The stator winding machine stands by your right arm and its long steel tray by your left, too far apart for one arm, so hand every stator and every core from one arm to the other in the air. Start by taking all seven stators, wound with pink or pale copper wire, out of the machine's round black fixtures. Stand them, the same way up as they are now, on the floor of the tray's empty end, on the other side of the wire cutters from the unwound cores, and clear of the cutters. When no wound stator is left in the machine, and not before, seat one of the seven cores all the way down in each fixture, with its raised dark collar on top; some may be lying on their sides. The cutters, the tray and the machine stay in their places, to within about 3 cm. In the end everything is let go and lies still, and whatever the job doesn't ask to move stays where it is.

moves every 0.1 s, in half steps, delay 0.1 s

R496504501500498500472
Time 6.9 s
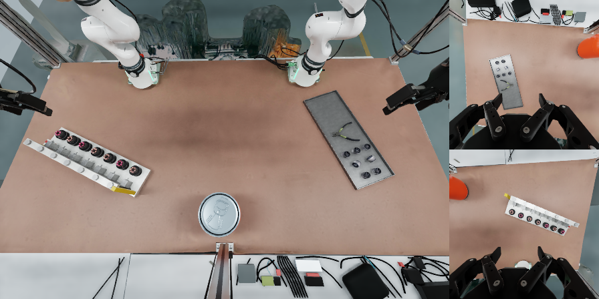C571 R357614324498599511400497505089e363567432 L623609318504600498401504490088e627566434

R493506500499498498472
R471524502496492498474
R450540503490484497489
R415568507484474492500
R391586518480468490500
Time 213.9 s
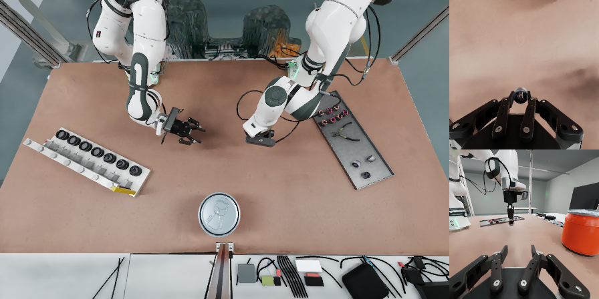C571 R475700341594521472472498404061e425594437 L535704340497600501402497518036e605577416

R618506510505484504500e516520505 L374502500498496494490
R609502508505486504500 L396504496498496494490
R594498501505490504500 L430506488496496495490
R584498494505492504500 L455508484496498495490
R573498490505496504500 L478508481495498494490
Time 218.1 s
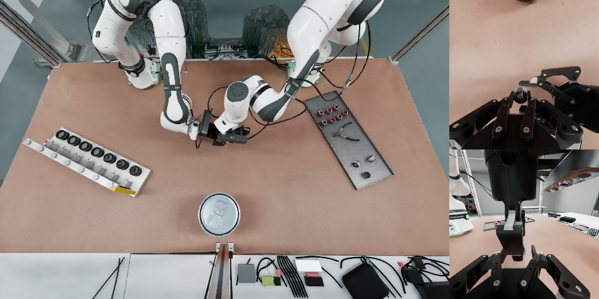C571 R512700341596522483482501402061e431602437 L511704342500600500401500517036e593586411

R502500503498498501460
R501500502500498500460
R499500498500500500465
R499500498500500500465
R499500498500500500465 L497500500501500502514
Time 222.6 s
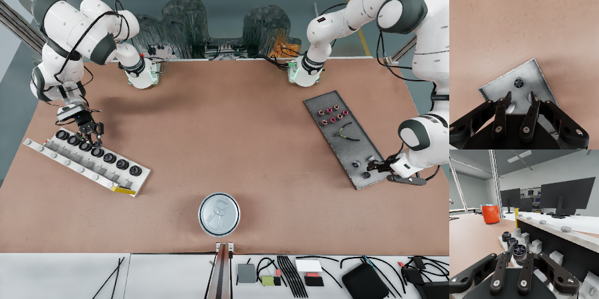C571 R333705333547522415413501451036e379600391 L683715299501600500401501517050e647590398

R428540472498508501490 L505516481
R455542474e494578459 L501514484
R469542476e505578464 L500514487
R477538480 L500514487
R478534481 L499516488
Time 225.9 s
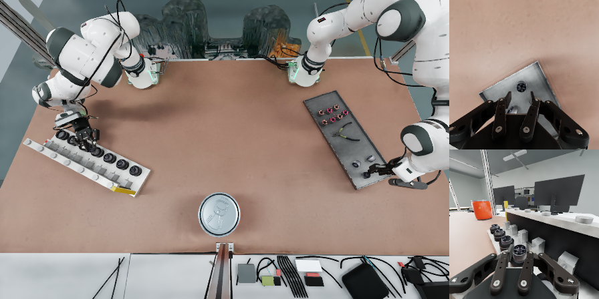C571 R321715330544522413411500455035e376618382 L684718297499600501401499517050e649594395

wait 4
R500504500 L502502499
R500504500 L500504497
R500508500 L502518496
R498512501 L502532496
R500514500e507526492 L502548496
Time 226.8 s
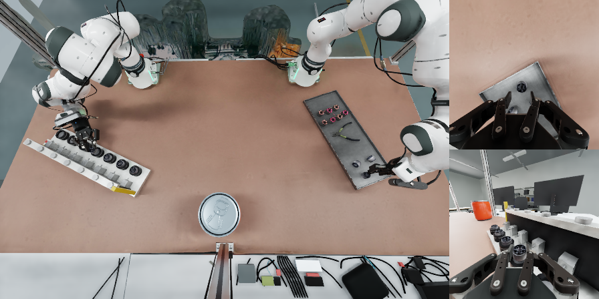C571 R321715330544522413410501455035e376617382 L684718296499600500401499517050e649594395

R498516501e508530491 L504558495
R496516501 L504560492
R498518504 L504556492
R496524505 L504546492
R496528505 L504536492
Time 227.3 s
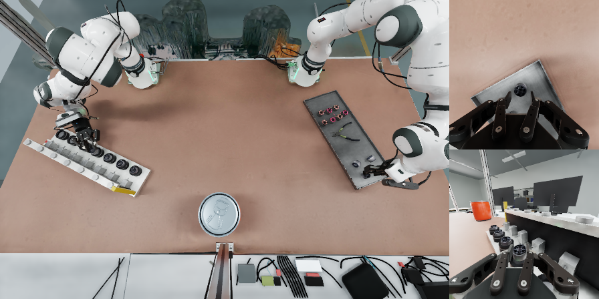C571 R322715329543521412410501456035e376618382 L684726297500600501401499517050e649597393

R496532505e512554486 L506528491
R495536506e512560483 L504526489
R493534508 L504522489
R498530507503494500490 L504518489
R498528507504494502490 L504516489
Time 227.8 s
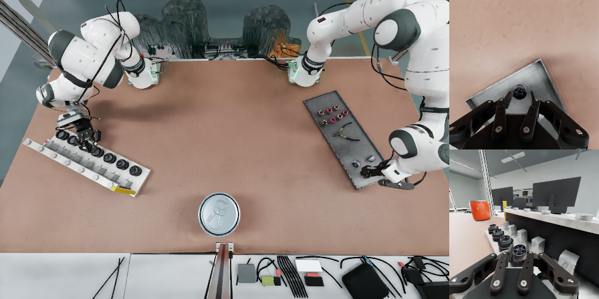C571 R321716329542521412410500457035e377619381 L684730297500600501401499517050e650599392

R498526504503494500490 L504512489
R497522502503494500490 L504510489
R497520502503494500490 L504508489
R497520502503494500490 L504504492
R497518502 L504502495
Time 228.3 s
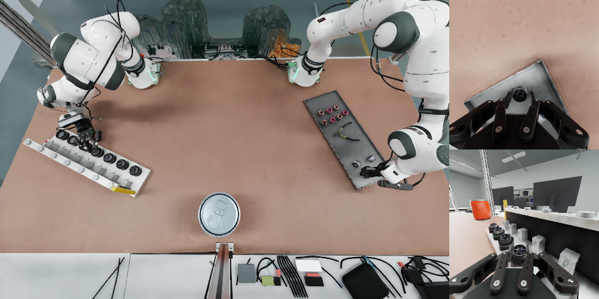C571 R322718329543521412410500456035e377622381 L684731297500600500401500517050e650600391

R497516502
R497516502
R497516502507500502490 L497498502
R497516502507502502490 L495498504
R497516502505502504490 L495498504
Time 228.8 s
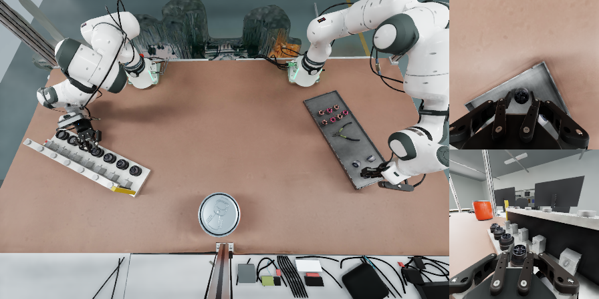C571 R322718329545520413411500454035e377625380 L685732296500600500401500517050e650601391

R497516502505502504490 L495498504
R497516502505502504490 L495498504
R497516502505502504490 L495498504
R497516502505502504490 L497498502
R497516502505502504490
R497516502505502504490
R497516502505502504490
R497516502505502504490
R497516502505502504490
R497516502505502504490
R497516502505502504490
R497516502505502504490
R497516502505502504490
R497516502505502504490
R497512502505502504526 L501498502500500500460
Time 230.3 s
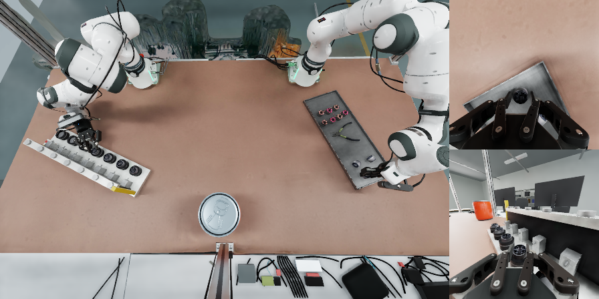C571 R322718329545520413411500454035e377625380 L685732296499600501401499517050e650601391

R497506502505502504526 L501498502500500500460
R497502502505502504526 L501498502500500500460
R497496502504502502518 L500498503500500500464
R497482502503502500506 L500496503500500500464
R497472502e518484507 L498494501500500500464
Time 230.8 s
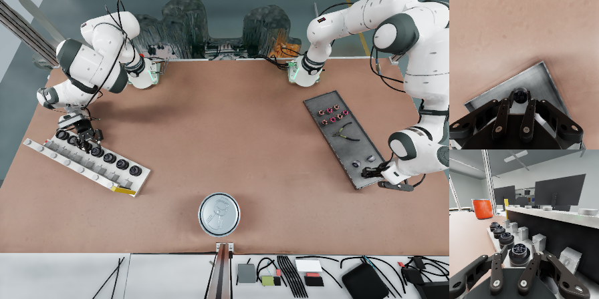C571 R322719329545521413411500454062e378625380 L685731296499600501401499517036e650601391

R499456506e524472512 L498482501
R503442508 L498468501
R521438514501500502500 L494452502
R539438518502498499500 L491440504
R575444523500492497500 L463444511
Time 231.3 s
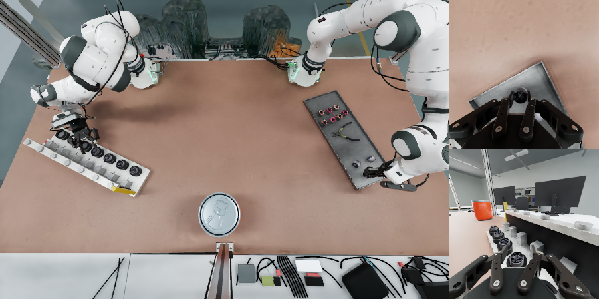C571 R321712328545523414411499454061e383624382 L685727296499600501401499517036e650599392

R603448527499488496500 L437454520
R627446532501484494500 L393468534
R641442533501482494500 L360480544
R648434536500480493500 L335484550
R649432537500480493500e560384585 L326484552499496496490
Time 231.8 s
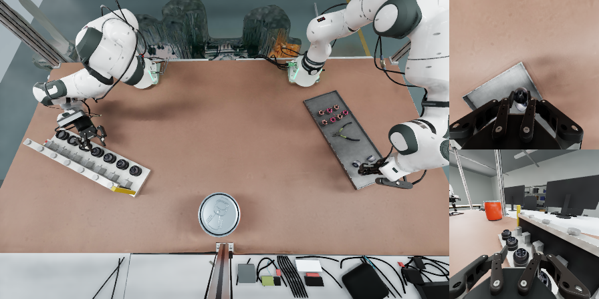C571 R339706328554525420417498444061e397620388 L669720298497600502402497519036e644591397

R647436539500482493500e552382591 L327482554498496494490
R642440538500484493500 L333480554495494494490
R642448538500484493500 L337480554495494494490
R641458541500482493500 L342480553495496494490
R641468541501482492500 L342480550497496492490
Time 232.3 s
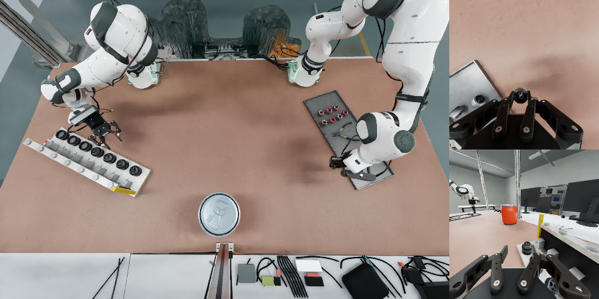C571 R367697330566524429427497432061e413611403 L633717307496600502402496519036e632583403

R639476540502482493500 L342480547496496491490
R635480538502482493500e501406590 L343482544494496492490
R633482537502482493500e493408586 L343482541494496492490
R632482535503482490500 L345482540494496495490
R631482536503482490500 L345482537494496495490
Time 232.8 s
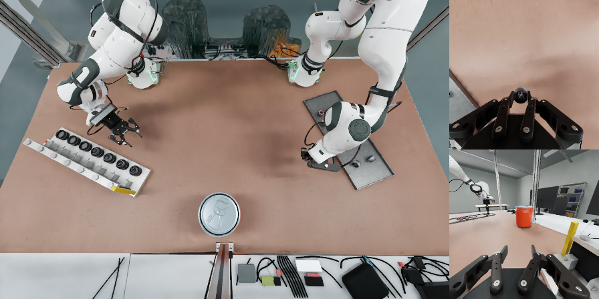C571 R394695333576525440439497421061e423604419 L599713316497600503402496518036e622578409

R628488533501482492500 L344484536494496495490
R630494529502482493500 L344484536494496492490
R632500525502482493500 L341484535494496492490
R633506519501482494500e474446535 L339482530495496494490
R633510517500484493500e474454525 L337480526495496494490
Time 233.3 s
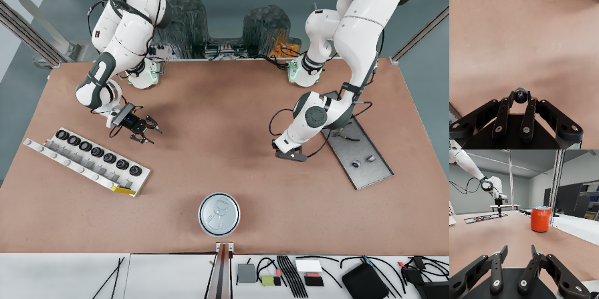C571 R419695338585525453452498413061e426599431 L566710326497600502402497518036e613577412

R634510514500484493500 L336484519495496494490
R632508512500484493500 L332490517496496495490
R632506512498482494500 L328498512496496495490
R632504512498482494500 L326502512496496495490
R632502512499482496500 L324504510496496495490
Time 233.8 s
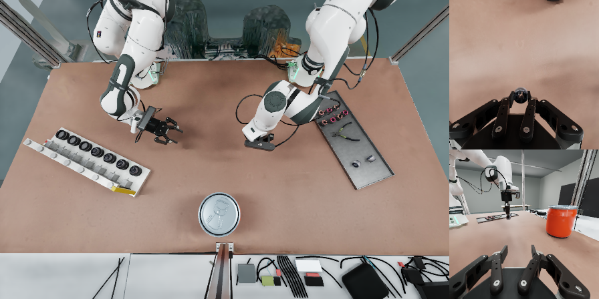C571 R446700341591524466465500406061e429599436 L534705336498600502402497519036e603580414

R628498510499482496500 L328506508496494495490
R626494510500482497500e486480501 L334506506496494495490
R616490507500484497500e486480498 L356506499496494495490
R606486504499486498500 L377508493495494496490
R594482501499488498500 L411512485494494495490
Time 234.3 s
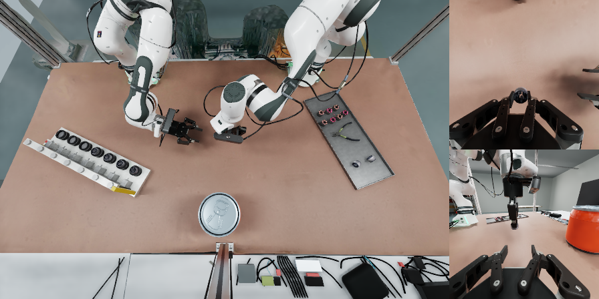C571 R471702343595523479478500402061e430601439 L504702343498600503402497519036e591588411

R583482497500492500500 L437512480494494495490
R571486494 L463514478494494495490
R564488492 L479514476495494496490
R557490489 L487514477495494496490
R553492487 L491512479494494495490
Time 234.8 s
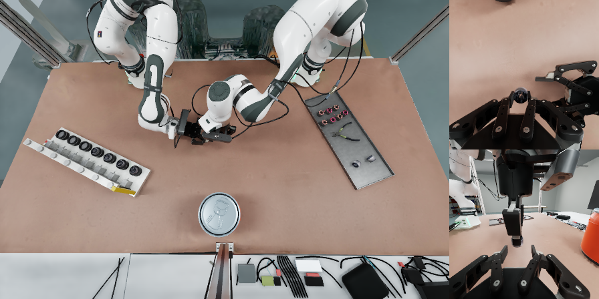C571 R487701344596523484484500401061e431602440 L494702344498600503402497519036e585593409

R540494487e492492489 L493512480494494495490
R530494487e493494488 L493512480494494495490
R516494485 L492512486495496496490
R506492485 L491510492
R498492484 L495506496
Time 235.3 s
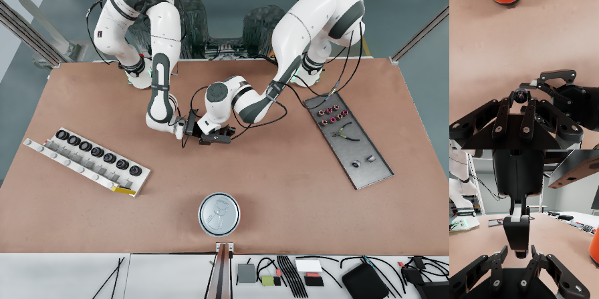C571 R495701343596523485484501401061e432602441 L494703342500600501402499517036e584595408

R496492485
R495492486
R495492486 L504496499
R496492488 L506496498
R497492492 L506498501
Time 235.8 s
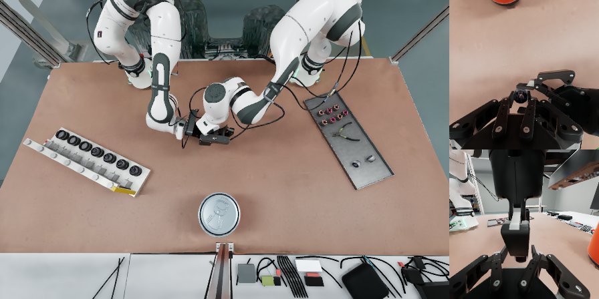C571 R495701342596524484483500401061e432602440 L493704341500600501401500517036e583596408

R498492497 L506498501
R498492501 L504498502
R501492504 L504498502
R502492506 L502498503
R501492504 L502498503
R499494506 L502498503
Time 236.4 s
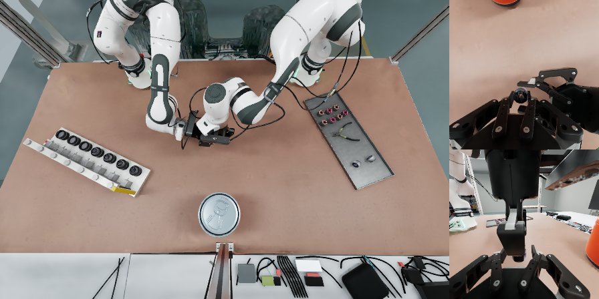C571 R495701341596523483482501402061e431602439 L493704341500600501401500517036e583596408

R498496504 L504498502
R496498505 L504498502
R494502505 L504498502
R494504505 L504498502
R494504505 L502500503
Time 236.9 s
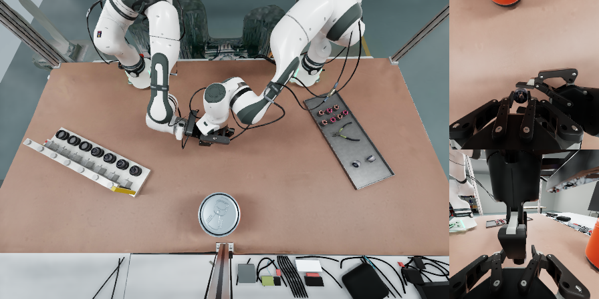C571 R495700341596523483482500402061e431601439 L493704341500600500401500517036e583596408

R496502505 L502500503
hold
hold
hold
hold
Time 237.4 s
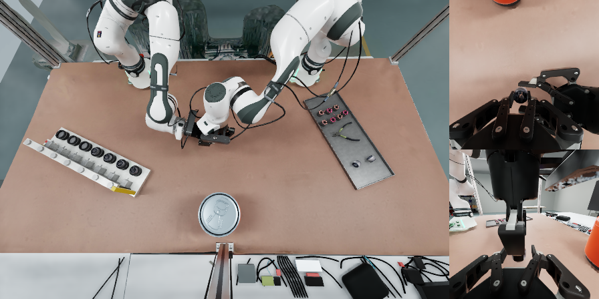C571 R495700341596523482482500402061e431601439 L493704342500600500401500517036e583595408

hold
hold
hold
hold
hold
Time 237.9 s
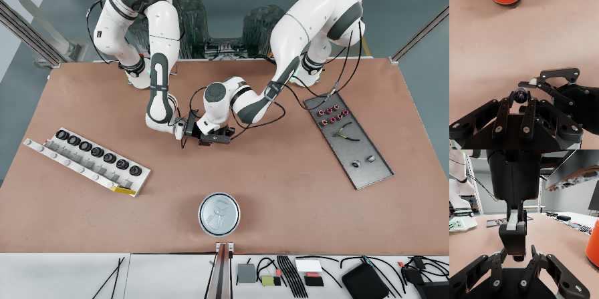C571 R495700342596523483482500402061e431601439 L494704342500600500401500517036e583595408

R500498500499498498460
R500498500499498498460
R499498498500498500460
R499500498500498500460
R499500498500500500465
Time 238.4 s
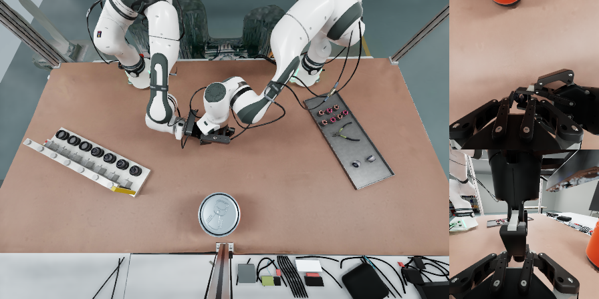C571 R495700342596523483483500401036e431601439 L494704342500600500401500517036e583595408

R499500498500500500465
R499500498500500500465 L500500500501500502514
L500500500501500502514
L500500500501500502514
L500500500501500502509
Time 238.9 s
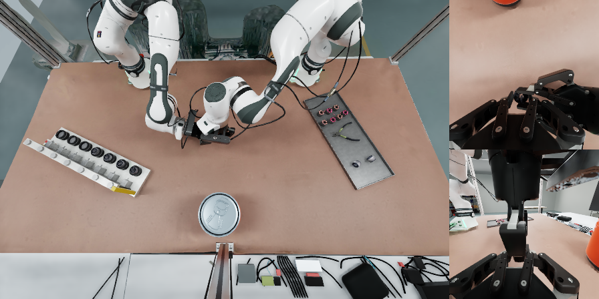C571 R495700342596523484483500401036e430601439 L493704341500600500401500517045e583595408

R502504499 L500490500
R503510500 L498482501
R503514500 L498466501
R503520500 L498454504
R502518499 L505454506
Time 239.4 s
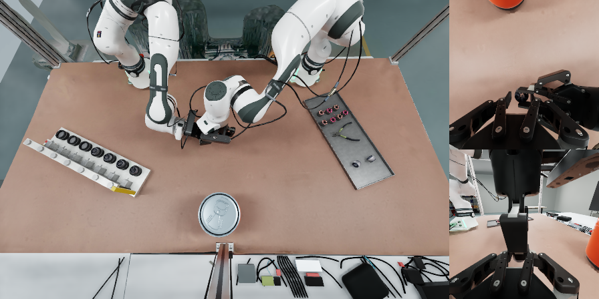C571 R494700342596523484483500401035e430601439 L493702341500600499401500517050e584595409

R502516499 L510458507504496499500
R488514497 L536476505504488499500
R474514495500504500490 L562494503504478499500
R434510495500510500490e486484488 L607508499504462499500
R400504493500514500490e475470487 L639516495503450500500
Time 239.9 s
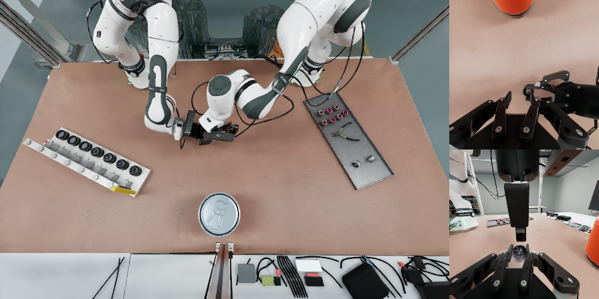C571 R493701342596522483483500401035e430601438 L497695340500600499401500514050e587591410

R361488493500518500490 L666516494503442500500
R336470492499522498490 L680514496501436502500
R323452492499526496490 L684512501501434502500
R320444491499526496490 L681512503500434500500
R321440493499526496490 L676512504500434500500
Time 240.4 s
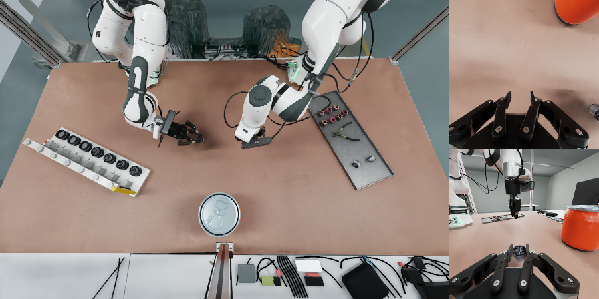C571 R464701339593525472472500404035e425596435 L530699334500600500403500477050e600580415

R323438492498526494490e419426483 L671512503498434501500
R324444490498526494490e421436479 L667512501500432503500
R325448488498528494490 L666512500500432503500
R325456488496528495490 L665512495500434503500
R325464488496526495490 L662512492498434501500
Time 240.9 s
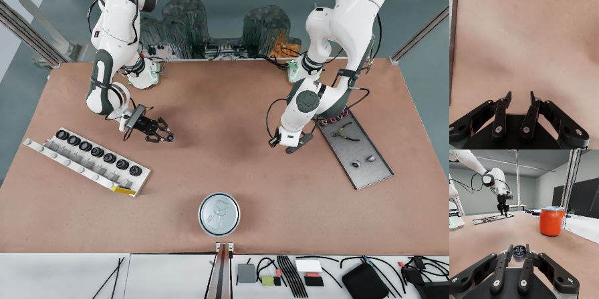C571 R433695338588525460458501409035e415587431 L563702332500600501418501443050e611573421

R325474488495526496490 L661512490498434501500
R322482484495526496490 L658512490498434501500
R318488482494526499490 L659510487500434503500
R315494482496524501490 L656510484500434503500
R312504484495524504490 L657510481498434501500
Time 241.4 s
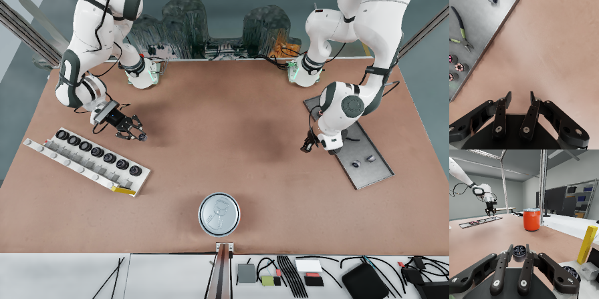C571 R399691338581522445443502418035e405584421 L598706330501600501447501415050e619570423

R311516486498524507490 L657512479498434501500
R312530487499522508490 L656514477498434501500
R314544486502520509490e449588383 L656516474498434501500
R315554488503518510490e436600380 L658520470498434501500
R313566492504516509490 L660526466500436500500
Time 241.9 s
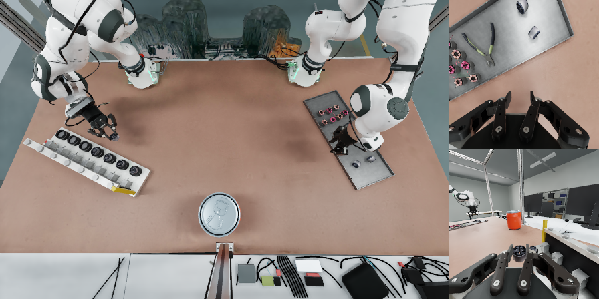C571 R360691338568518429427502431035e389590404 L635708328500600500490500401050e627570422

R312572494507514510490 L663528459502436499500
R314572496506514508490 L665530450502436499500
R318568495506514508490 L666532447502436499500
R325562495505514506490 L666534447502436499500
R348556492505512506490 L652532449504440499500
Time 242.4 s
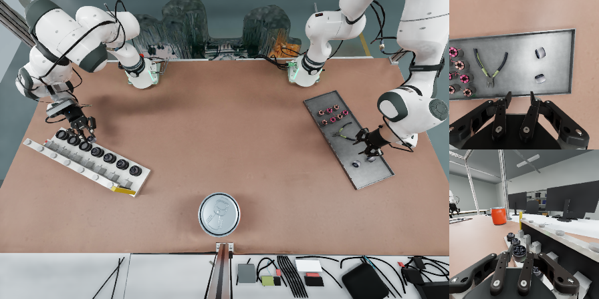C571 R325700339556520420418501443035e370604388 L669711325499600498530498405050e634574416

R370550488504510505490e431590459 L642530452504444499500
R405550484504508502490e456586465 L612526455506454501500
R430554480504506502490 L587522456506464501500
R457562477506504501490 L554518462504474502500
R473562478 L531516464503482500500
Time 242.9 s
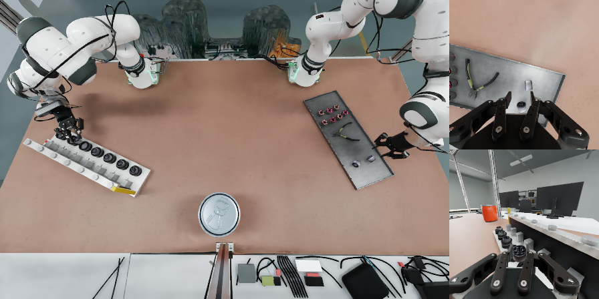C571 R305706341551520416414500448035e356613383 L694714322500600498557499418050e640581407

R481554479 L513512470503490500500
R481548482e512572476 L501510474503492500500
R479536483e516568478 L497508477504494502500
R481530485 L497508480504496502500
R482526486 L497508480
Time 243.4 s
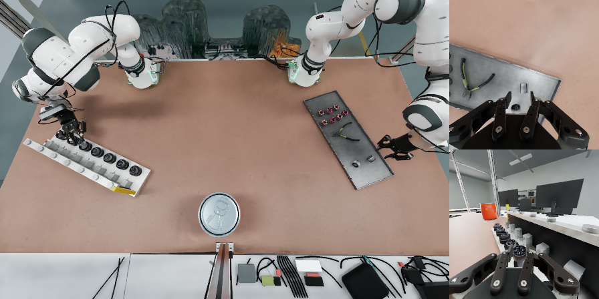C571 R304711340551520416414500448035e355619381 L697715321500600498560498420050e642583404

R485522484 L497510480
R485516484 L498510481
R485514484 L499508486
R489514486 L498506491
R494514492 L496500495
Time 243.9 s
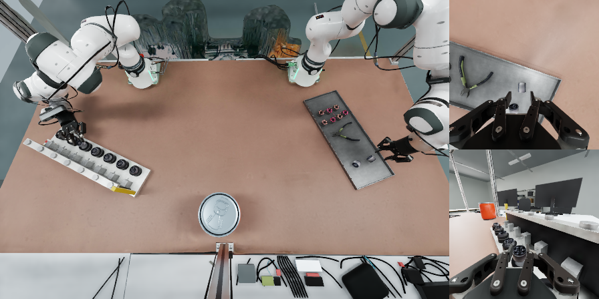C571 R303713339550521416414501449035e355622380 L697716318500600500562500421050e642585402

R498510497 L496496501
L497494502
R497496502 L498494504
R496494501 L498494504
R497492500 L498494504
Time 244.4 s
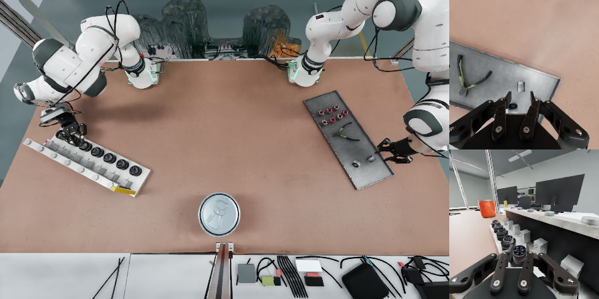C571 R303715338550523417414501448035e357626379 L697716318500600500562500421050e642586401

R500494500 L498496504
R500496500 L498496504
R500496500 L498496504
R500496500 L499496506
R500496500 L499496506
R500496500 L499498506
R500496500 L498500507
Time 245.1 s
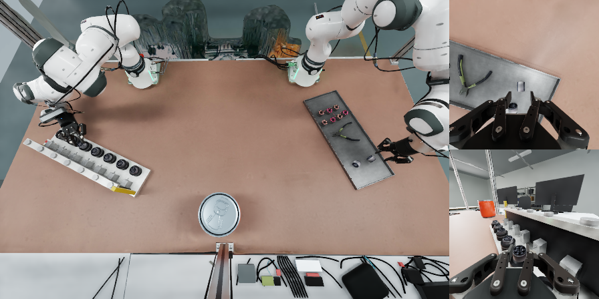C571 R302715338550523417414501449035e357626379 L697716317500600500562500421050e642585402

R500496500 L496502505
R500496500 L498502504
R500496500
R500496500
R500496500
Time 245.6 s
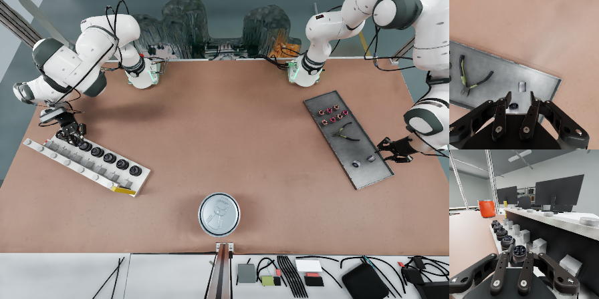C571 R302715338550523416414501449035e357626379 L696716318499600500562501421050e642585402

R502496499
R502496499
hold
hold
hold
hold
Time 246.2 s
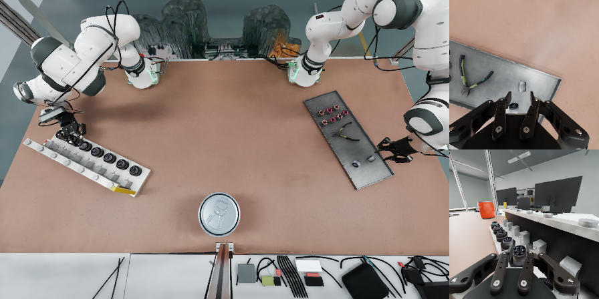C571 R302714338550522416414501449035e356625379 L696716318499600500562501421050e641585402

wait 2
L502502499499498498493
R498504501 L500504500500498500493
R498508501 L500518500500496500494
R498512501e508524494 L499532498
R498516501e510530493 L500546497
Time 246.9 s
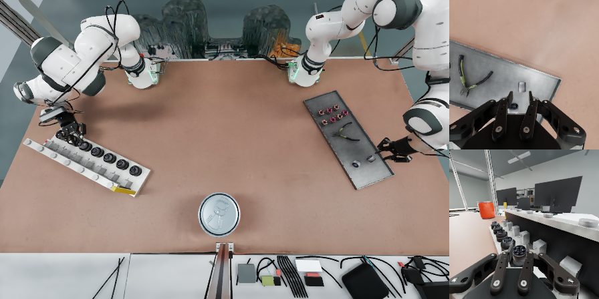C571 R303714338550521416414501449035e356625379 L696716319500600500562500421043e641585402

R498518501 L501558494
R498520501 L501560492
R497522502 L500560490
R497526502e516552488 L502550489
R495530504e516558488 L503540490
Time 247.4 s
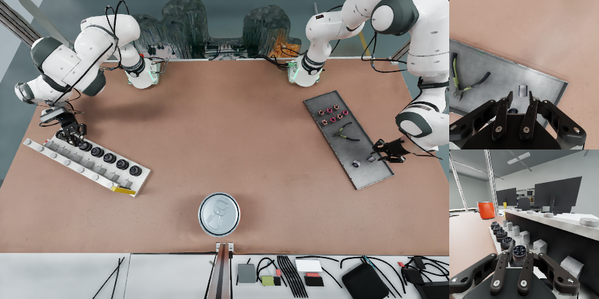C571 R303714337549521415413501450035e356625379 L696723320500600500563500423043e642587399

R496534505 L504534489
R502536506504496502490 L504530489
R502532503504494502490 L504526489
R501530502504496502490 L504524489
R500524500502496503490e520556490 L504520489
